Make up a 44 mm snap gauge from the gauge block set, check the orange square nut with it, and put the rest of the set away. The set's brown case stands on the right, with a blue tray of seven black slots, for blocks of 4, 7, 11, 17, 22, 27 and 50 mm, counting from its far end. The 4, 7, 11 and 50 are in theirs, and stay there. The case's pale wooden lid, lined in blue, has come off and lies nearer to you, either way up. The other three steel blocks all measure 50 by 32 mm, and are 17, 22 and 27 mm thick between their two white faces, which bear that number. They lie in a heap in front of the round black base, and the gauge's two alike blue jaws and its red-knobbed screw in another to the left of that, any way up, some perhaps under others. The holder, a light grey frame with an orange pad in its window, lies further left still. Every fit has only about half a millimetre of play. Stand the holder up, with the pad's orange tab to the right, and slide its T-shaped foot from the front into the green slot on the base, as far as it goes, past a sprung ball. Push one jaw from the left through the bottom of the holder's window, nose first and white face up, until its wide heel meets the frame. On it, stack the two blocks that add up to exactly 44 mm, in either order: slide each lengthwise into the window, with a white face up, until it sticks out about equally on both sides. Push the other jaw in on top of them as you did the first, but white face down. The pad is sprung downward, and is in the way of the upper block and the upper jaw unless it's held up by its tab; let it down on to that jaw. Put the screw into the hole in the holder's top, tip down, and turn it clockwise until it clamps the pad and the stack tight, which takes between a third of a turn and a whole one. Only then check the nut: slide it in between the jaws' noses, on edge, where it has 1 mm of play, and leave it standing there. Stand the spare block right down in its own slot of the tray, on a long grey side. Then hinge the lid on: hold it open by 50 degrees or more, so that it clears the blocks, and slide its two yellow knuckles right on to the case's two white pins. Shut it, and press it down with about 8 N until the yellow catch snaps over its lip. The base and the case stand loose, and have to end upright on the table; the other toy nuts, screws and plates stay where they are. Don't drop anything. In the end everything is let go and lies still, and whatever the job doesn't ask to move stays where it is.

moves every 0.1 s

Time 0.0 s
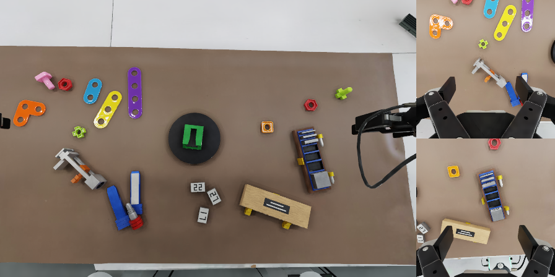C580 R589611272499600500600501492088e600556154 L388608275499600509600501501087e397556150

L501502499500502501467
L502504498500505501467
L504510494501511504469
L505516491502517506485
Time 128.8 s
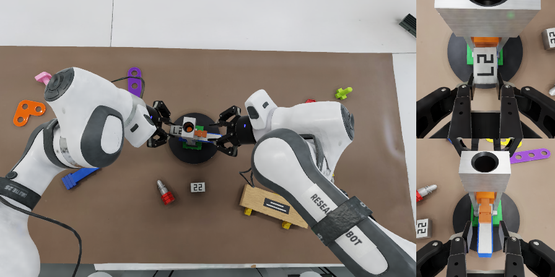C580 R502654279433574507511501599040e588563172 L474664283541591495489499401033e418568176

hold
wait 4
R499501501
R497503501
R494506501
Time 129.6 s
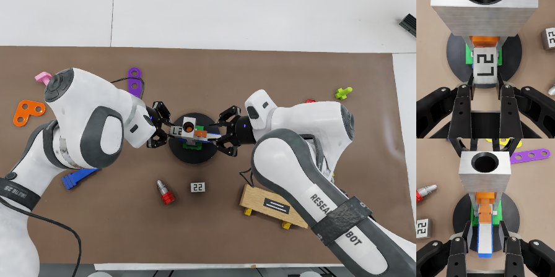C580 R502654279433574507510500599040e588563172 L474664283541591494489499401033e418568176

R491510501
R488514502
R485517504
R485518505
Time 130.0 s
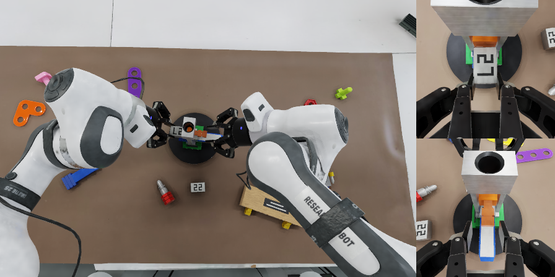C580 R500656278434575507510500599040e587564173 L474664283541591494489499401033e418568176

R485518507
R486515507
R488511508
R489507508
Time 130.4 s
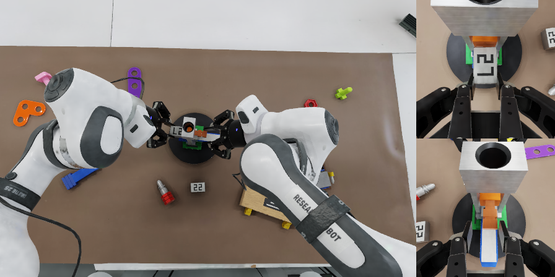C580 R499659278434575507510500599040e586565174 L474664283541591494489499401033e418568176

R490505509
R491504509
R491504509
R492504508
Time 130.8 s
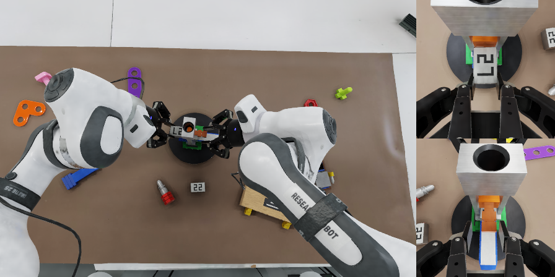C580 R497660279434575507511501599040e586565175 L474664283541591494489499401033e418568176

R494503507
R497502505
R500500502
R502499500
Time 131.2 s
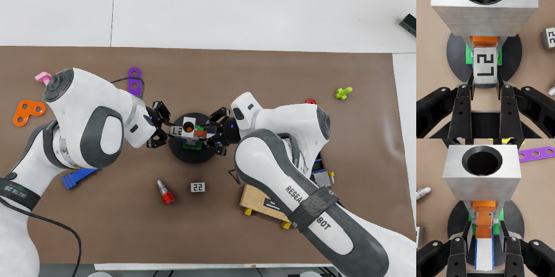C580 R496661280433574507511501599040e585567177 L474664283541591494489499401033e418568176

R503498499
R502498498
R502498497
R501498497
R501498497
R502498497
R502498497
R502498497
R502498497
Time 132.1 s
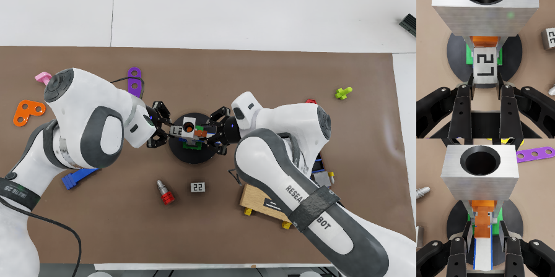C580 R496661281433574507511500599040e585567177 L474664283541591495489499401033e418568176

R502499497
R502500497
R502501497
R502501497
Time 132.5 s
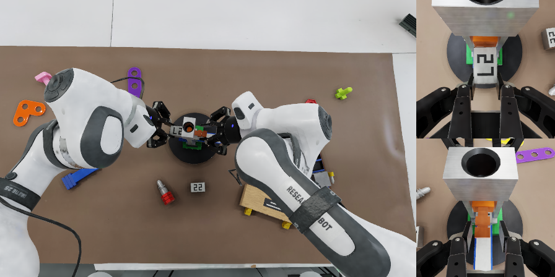C580 R496660281433574507511500599040e585567177 L474664283541591495489499401033e418568176

R501501497
R501500498
hold
R500500500500500500460
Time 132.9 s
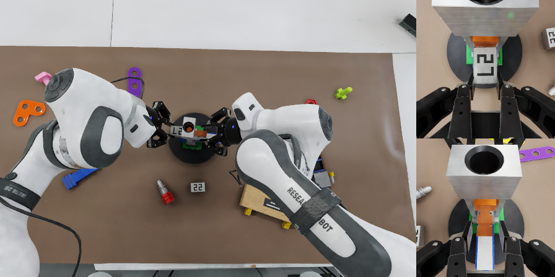C580 R496660280433574507511501599040e585566176 L474664283541591495489499401033e418568176

R500500500500500500460
R500500500500500500460
R500500500500500500475
R500500501500500500480
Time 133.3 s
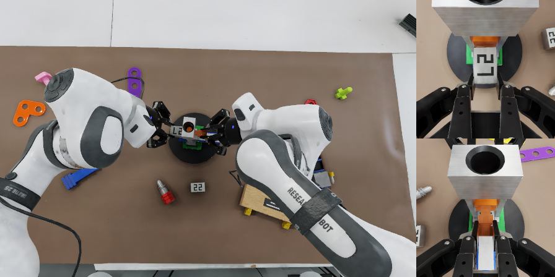C580 R496660280433574507510501599021e585566176 L474664283541591495489499401033e418568176

R500500501500500500480
R500500501500500500480
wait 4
R500498501
R500496501
R500491501
R500486501
R500480501
R500476501
R500477501
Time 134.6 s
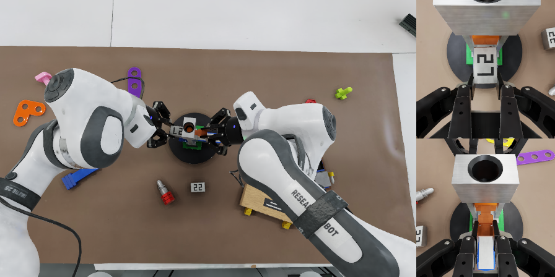C580 R497657280433574507510500599021e585566175 L474664283541591495489499401033e418568176

R499481501
R499486501
R499490502
R499492502
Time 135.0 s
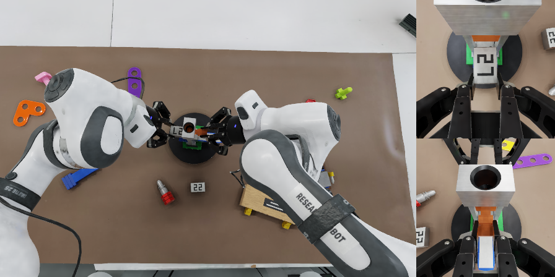C580 R497655280432573507510500599021e586565174 L474664283541591495489499401033e418568176

R499493502
R499493502
R499493502
R499493502
R500495501
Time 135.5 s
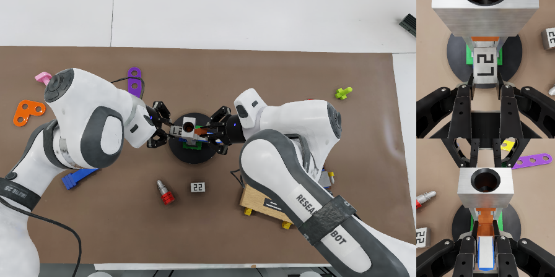C580 R496654280433574506510501599021e586565174 L474664283541591495489499401033e418568176

R500497501
hold
hold
hold
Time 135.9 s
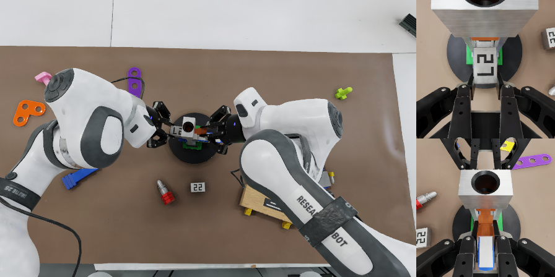C580 R496653280433574506510501599021e586565174 L474664283541591495489499401033e418568176

L503500500
L506501500501501499490
L508501499
L510501499501502499490
L508502499
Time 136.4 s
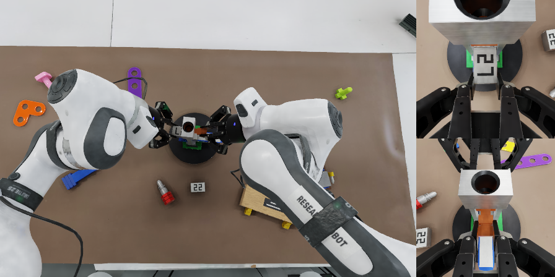C580 R496653280433574506510501599021e586565174 L476664282541591495487500401033e418568176

L505502499
L503502500
L502502501
L502502501
L502502501
L502502501
L502502501
L502502501
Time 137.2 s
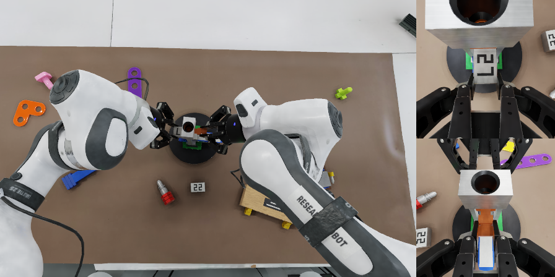C580 R496653280433574506510501599021e586565174 L476665282541591495486500401033e418568176

L502501501
hold
hold
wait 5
L502499500
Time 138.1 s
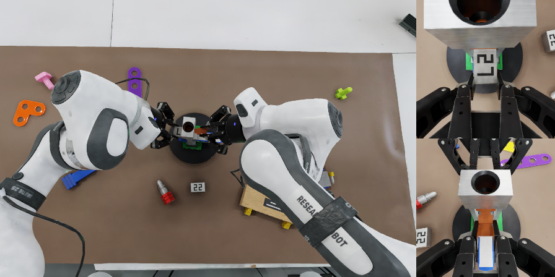C580 R496653280433574506510501599021e586565174 L477665282541591495487501401033e418568176

L502499500
L505500500
L507500500
L510501499
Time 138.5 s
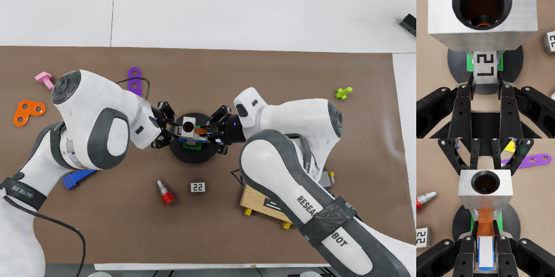C580 R496653280433574506510501599021e586565174 L478665283542591495486501401033e418568176

L514501498
L514503498
L514504498
L514505498
